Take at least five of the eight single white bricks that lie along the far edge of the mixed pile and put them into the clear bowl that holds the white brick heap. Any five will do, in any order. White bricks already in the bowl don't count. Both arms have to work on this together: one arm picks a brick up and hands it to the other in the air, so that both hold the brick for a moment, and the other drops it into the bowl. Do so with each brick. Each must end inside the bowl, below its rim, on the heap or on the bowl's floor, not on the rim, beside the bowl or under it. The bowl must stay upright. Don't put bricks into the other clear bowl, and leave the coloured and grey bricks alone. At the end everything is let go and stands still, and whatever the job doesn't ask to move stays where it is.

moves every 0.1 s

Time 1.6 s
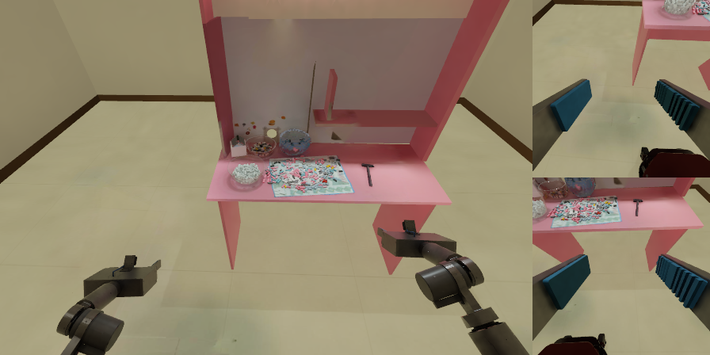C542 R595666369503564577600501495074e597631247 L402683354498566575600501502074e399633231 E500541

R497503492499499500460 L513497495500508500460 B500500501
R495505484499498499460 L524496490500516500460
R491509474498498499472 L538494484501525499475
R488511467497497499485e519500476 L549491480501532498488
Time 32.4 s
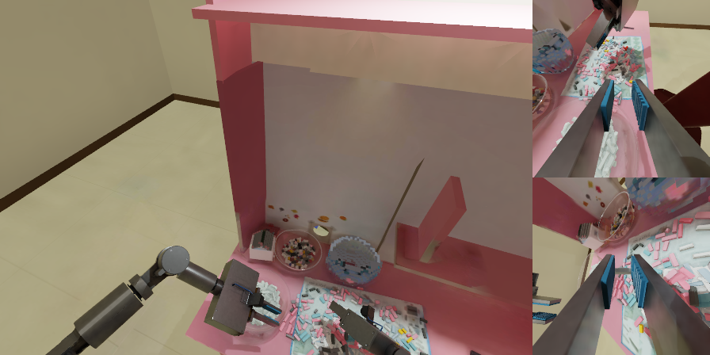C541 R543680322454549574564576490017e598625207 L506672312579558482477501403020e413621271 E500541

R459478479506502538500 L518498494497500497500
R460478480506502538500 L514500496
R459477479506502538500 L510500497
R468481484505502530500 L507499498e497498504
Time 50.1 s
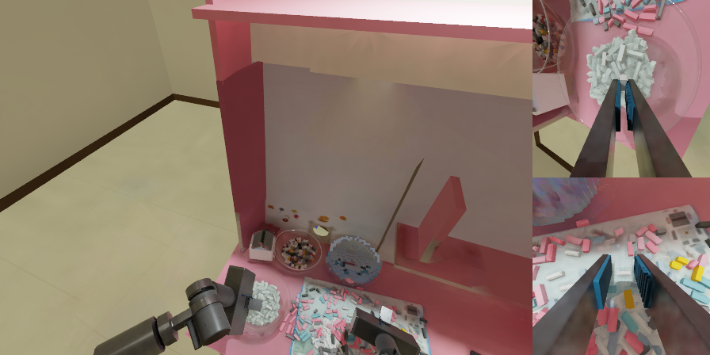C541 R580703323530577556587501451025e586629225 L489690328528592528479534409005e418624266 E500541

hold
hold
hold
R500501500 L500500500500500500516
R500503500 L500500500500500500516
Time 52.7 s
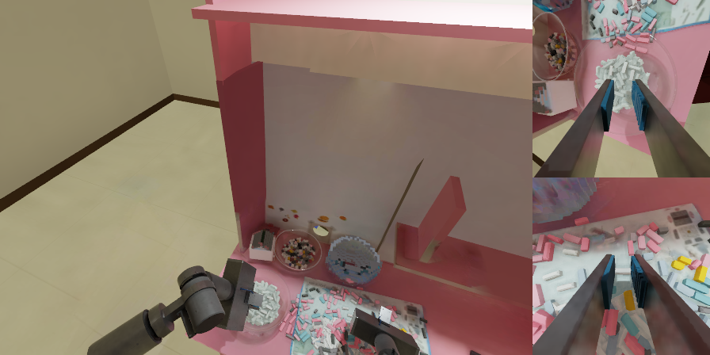C541 R580702323530577556588500452017e588629224 L492680325538590520479530407020e418624266 E500541

R481464496506498514500 L516478483482504477500
R463463491510496527500 L517486480481504475500
R455470487512495532500 L519489480481504474500
R451477487513495535500 L521489480481504475500e490495509
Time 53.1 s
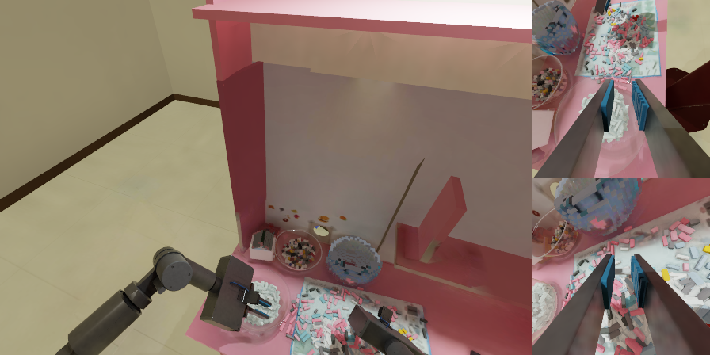C541 R566688321502574567584535458018e593627212 L499675317566575496479513403020e412623268 E500541

R450480486513494536500 L524490483484503480500e499494510
R450478487513494536500 L525492486488502484500
R450478486513494535500 L522495491494501491500
R450478487513495535500 L518498494498500498500
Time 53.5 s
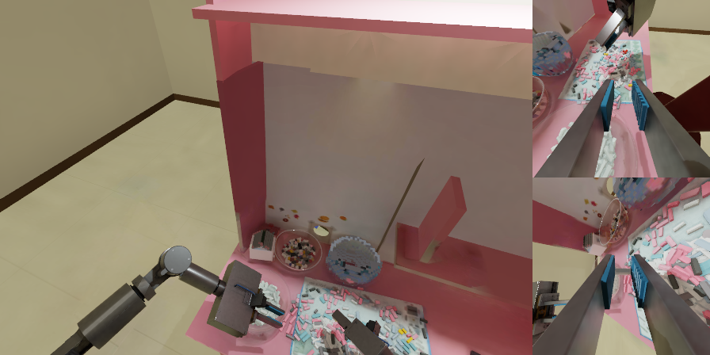C541 R545679316462550578555580476017e596622198 L507672311580557482477500403020e414621270 E500541

R449477487513495536500 L514499496
R450476488513495537500 L511500497
R461479491511496530500 L507500498e497498505
R470483494509497522500 L505500499e494498505
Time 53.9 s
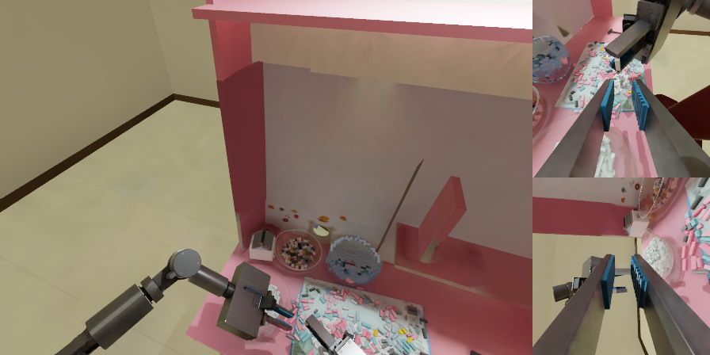C541 R525671310440510580510599495017e586623201 L513671309580557481477500403020e416621271 E500541

R485491498505499511500 L502500499
R496497501501500503500
Re505501502
hold
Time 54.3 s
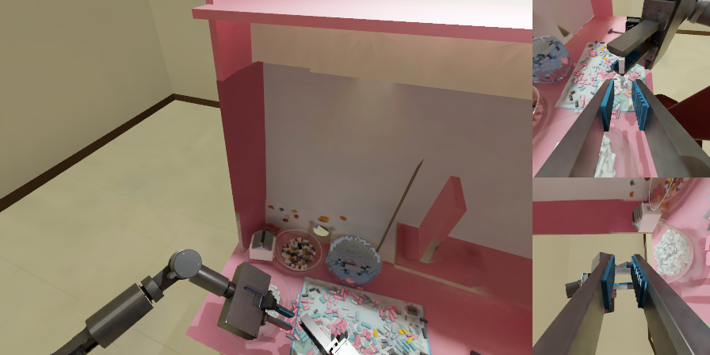C541 R521668310439500580499600499017e584625204 L513671310580557481477500403020e416621272 E500541

hold
hold
hold
hold
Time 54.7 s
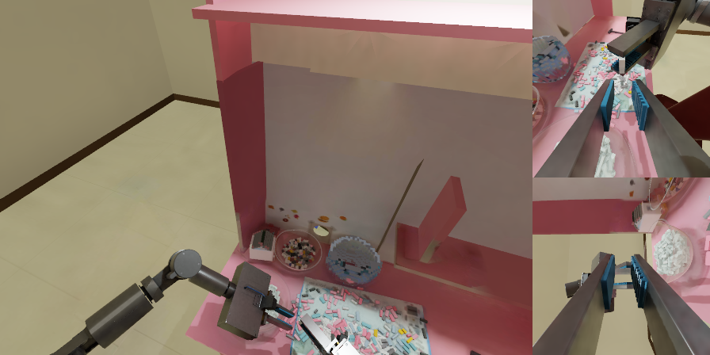C541 R521668310439500579499600499017e584625204 L513671310580557481477500403020e416621272 E500541

L504499500
L507498500
L508498499
L510499498
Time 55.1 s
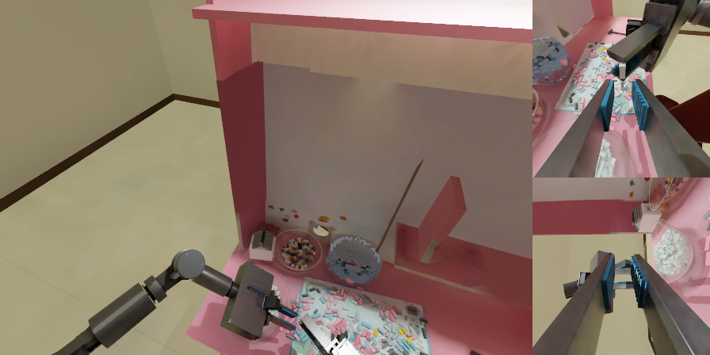C541 R521668310439500580499600499017e584625204 L516671309580557481477500403020e417620272 E500541

L508500499
L506500499e496497506
L503499499e494497506
hold
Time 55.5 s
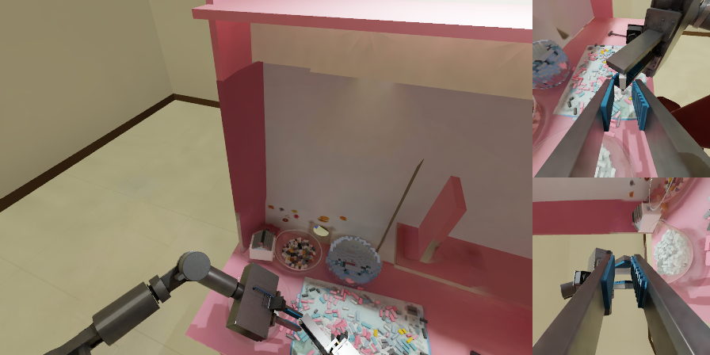C541 R521668310439500580499600499017e584625204 L518671309580557481477500403020e417619273 E500541

hold
hold
hold
L500500500500500500485
L500500500500500500485
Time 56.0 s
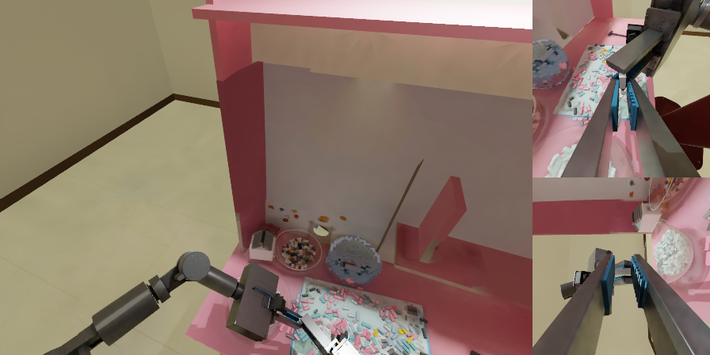C541 R521668310439500580499600499017e584625204 L518671309580557482477500403007e417619273 E500541

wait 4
L500500500500500500506
hold
hold
hold
R500500500500500500514
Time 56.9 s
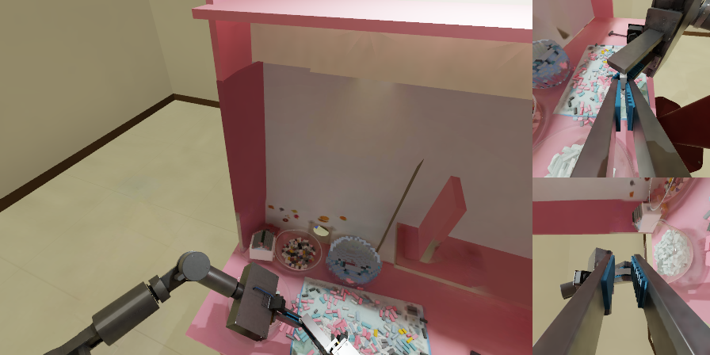C541 R521668310439500580499600499021e584625204 L518671309580557482478500403005e417619273 E500541

R500500500500500500510
hold
hold
hold
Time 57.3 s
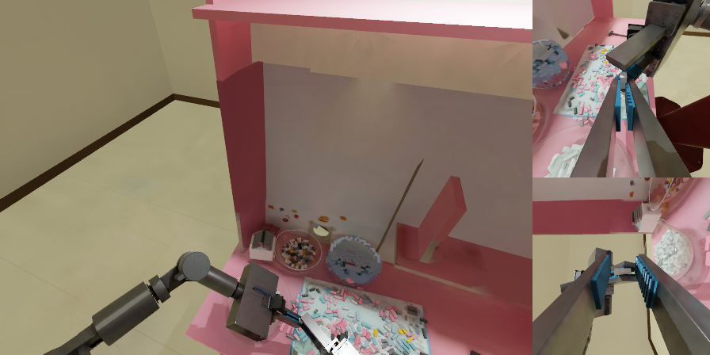C541 R521668310439500580499600499027e585625204 L518671309580557482478500403005e416619273 E500541

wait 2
R513503501499500495500 L493500502
R526506502497501490500 L487500503
R531516509492502477500 L482503510503499504500
R531522517489503466500 L479505515506498507500
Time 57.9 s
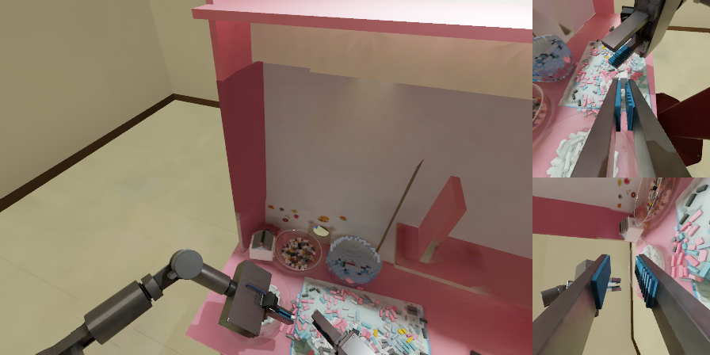C541 R531672314444521580524597491027e591623201 L513671312579560484479502402005e413619274 E500541

R532523520489504462500 L480508519508498511500
R531523520488503462500 L481509521510498513500
R531522521488503463500 L483508522511498514500
R532521522489503463500e494514540 L485509522511497514500
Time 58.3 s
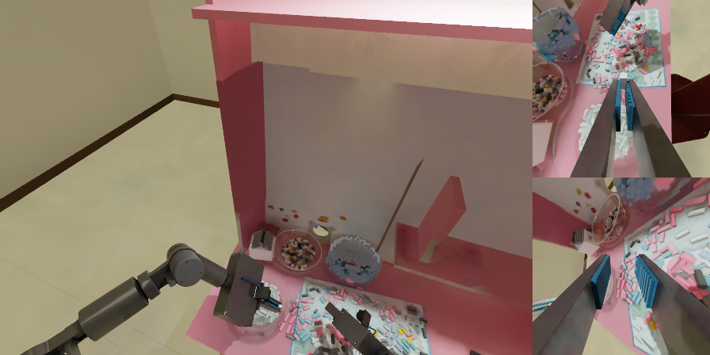C541 R543682321467557575566571475027e597625206 L506675319568573494481511402005e411618276 E500541

R531521522489503463500e476513544 L485509522511497514500
R528519522488504464500 L485509522511498514500
R524516519491503469500 L485508522510498514500
R519513517493503474500 L485508522510497514500
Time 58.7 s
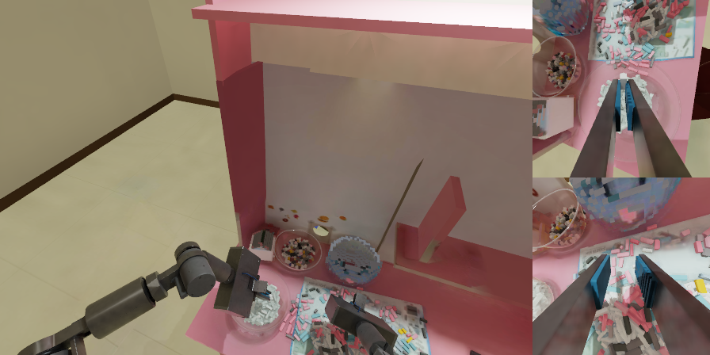C541 R556692330510577563591519463027e585629227 L498679330548587512481523405005e413617278 E500541

R515513512494502480500 L485509522511497514500
R510511511496501486500e492498530 L485510521511498514500
R506512505498500493500e501499520 L488515518509498511500e517503494
R503510503499500497500 L491520515507498509500e518504491
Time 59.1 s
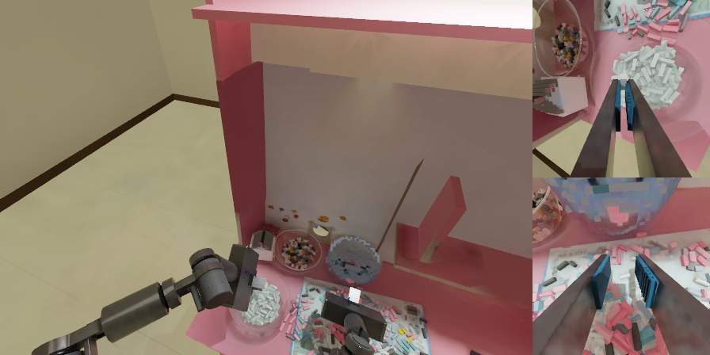C541 R560697333524577559592501461027e580629237 L492685339531591526479533408005e418617278 E500541

R501509501 L495520506503499505500
R500506501 L499515501
R500503500 L500508500
Re505500503 L501502500
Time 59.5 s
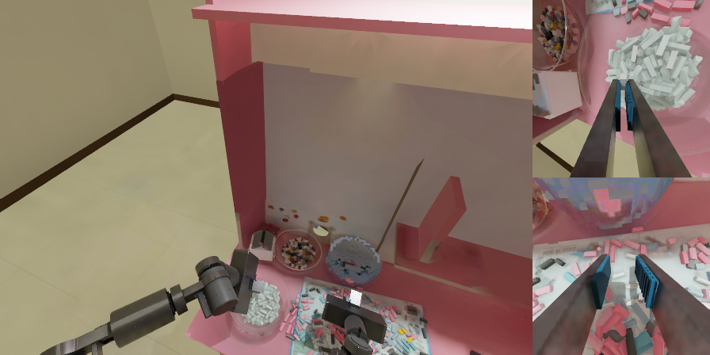C541 R562699333526577558592499460027e580629238 L491690339528592528479534408005e421617276 E500541

Re505500503
hold
hold
hold
R499502501
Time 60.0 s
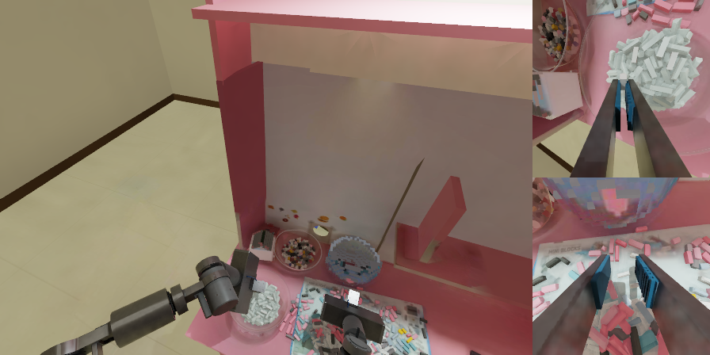C541 R560699333524577559592500461027e581629239 L491690340528592528479534408005e421617276 E500541

R498504501
R498506501
R499508501
R500507500
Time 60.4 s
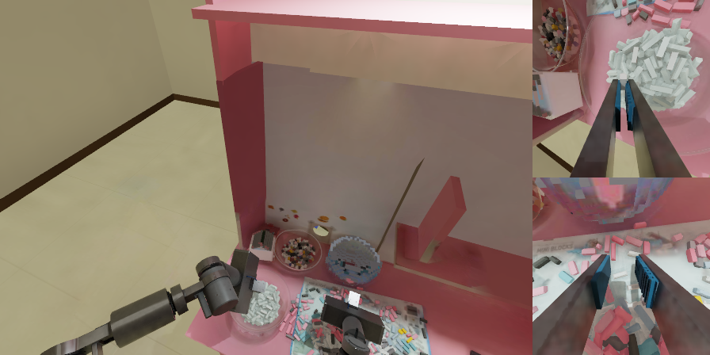C541 R561702333526577558592499460027e581629240 L491690340528592528479534408005e421617276 E500541

R500506500e506500506
R500503500e506500506
hold
hold
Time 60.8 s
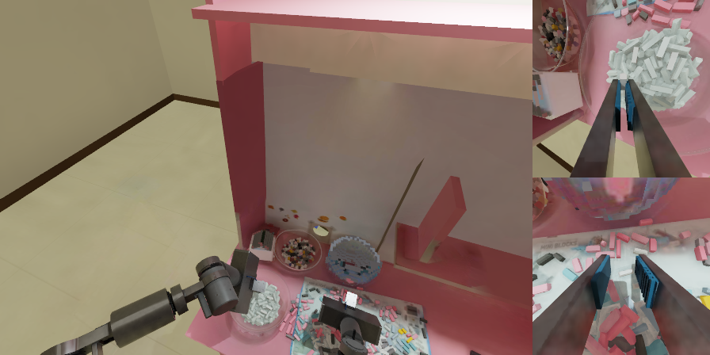C541 R559703333524577559592500462027e582629241 L491690340528592528479534408005e421617276 E500541

hold
hold
R501501500 L500500500500500500516
R502503500 L500500500500500500516
R502502500 L500500500500500500506
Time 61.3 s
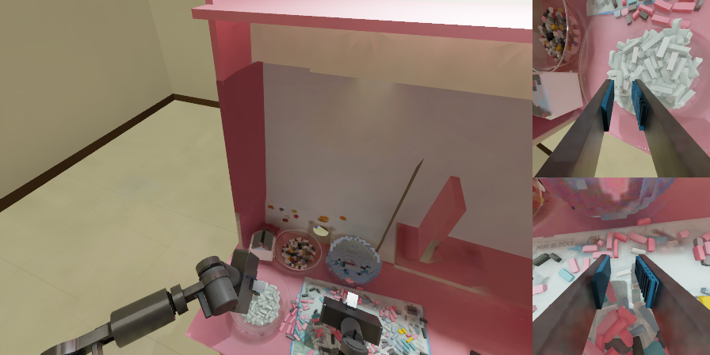C541 R560704333525577558592500461027e582629241 L491690340528592528479534408020e421617276 E500541

R501502500
R500503500
R500505500 Le504502495
R500503500e505500505 Le504503495
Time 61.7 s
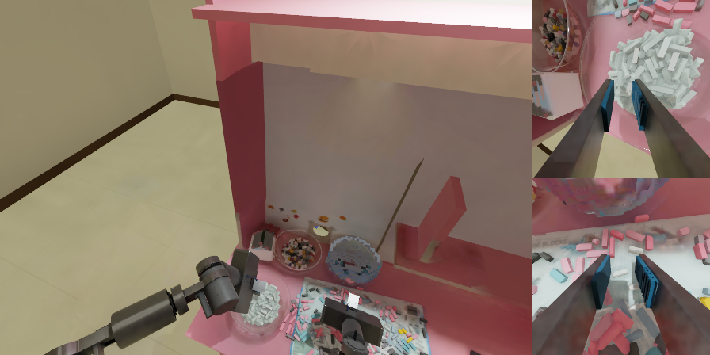C541 R561705333525577558592500460027e582629242 L491690340529592528479535409020e422618276 E500541

R500503500e506500505
R501504500
R501504500
R501502500
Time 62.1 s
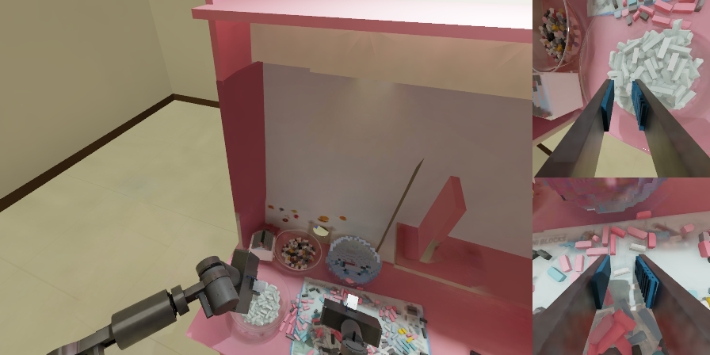C541 R561706333525577558592500461027e583628243 L492690340529592528479534408020e422618275 E500541

hold
hold
hold
R500500500500500500483
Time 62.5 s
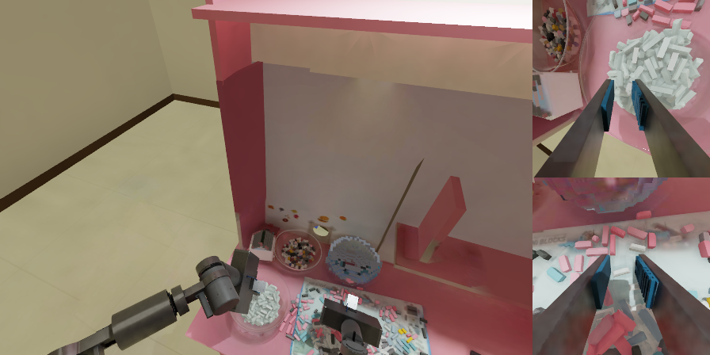C541 R561706333525577558592500461023e583628243 L491690340529592528479534408020e422618275 E500541

R499500500501500500483
R500500500500500500493
R500500500500500500493
R500500500500500500493
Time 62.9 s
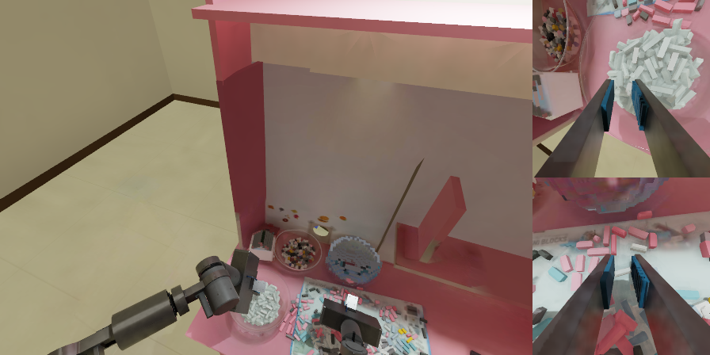C541 R561706333525577559592500461018e583628243 L491690340529592528479534408020e422618275 E500541

L500488500
L500476500
R500486500 L506470487493502490500
R499471500 L512469473486504481500
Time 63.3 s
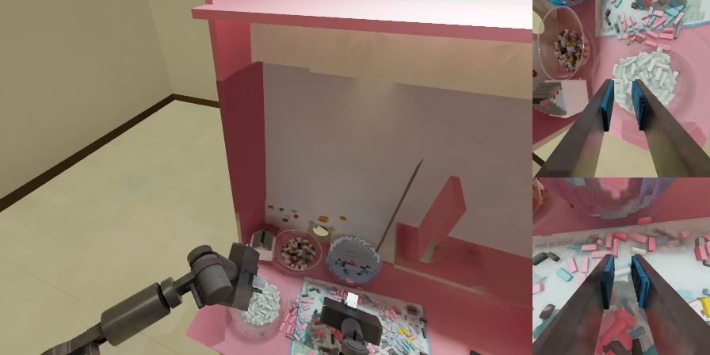C541 R560702334524577559592500462018e585629241 L494680336539590521480530407020e419618275 E500541

R487463492505499515490 L513479467482504477500
R475461485509498529490 L515488464481505475500
R473470480510497533490 L516491463480504474500
R469478479511497535490 L518490464480504474500
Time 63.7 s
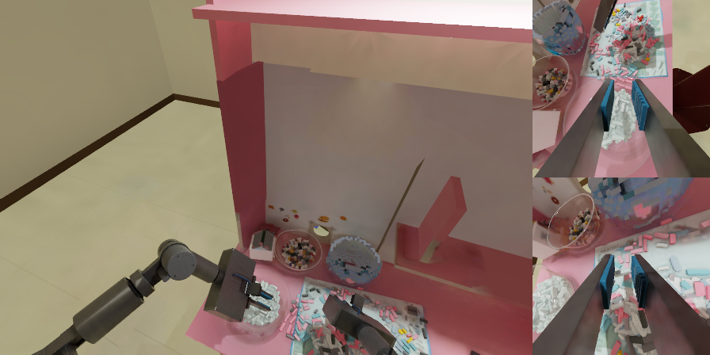C541 R549687328491572569584543467018e596629226 L501674320569572493479510403020e412620273 E500541

R469480477511497536490 L521491470485503480500
R468479478511496535490 L523493476489502485500
R469480479511496534490 L522496484494501492500
R481489486506497520490 L512498494497500498500
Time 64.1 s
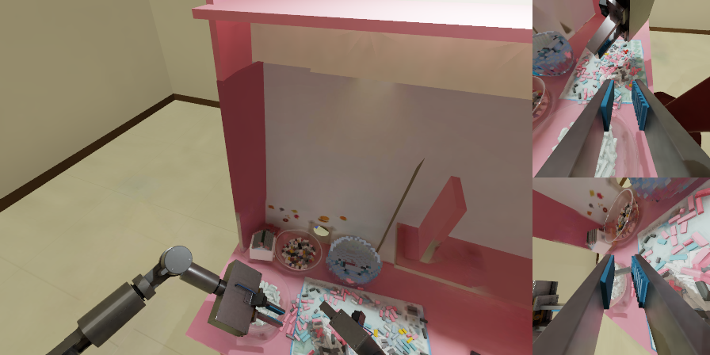C541 R536679320458547578554582480018e596625206 L508672311580557482477501403020e413621271 E500541

R479489483506497521490 L511499497e501497505
R472480482510497532490 L511500497e500498504
R468477478511498538490 L510500497
R474478484509499531490 L507500498
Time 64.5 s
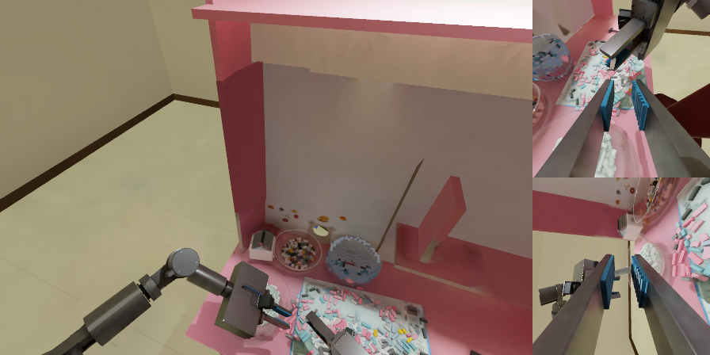C541 R524671312441513579514599494018e579623200 L512672310580557481477500403020e414620272 E500541

R480483489508499523490 L506500498
R491492496504500512490e501504511 L503500499
R498497501501500503490e505502503
R501500500
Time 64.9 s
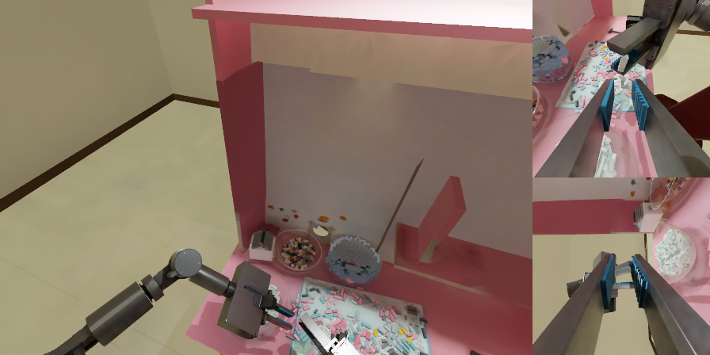C541 R520667311439499579499600500018e577624204 L513672310580557481477500403020e415620272 E500541

hold
hold
hold
L504498499
L507496499
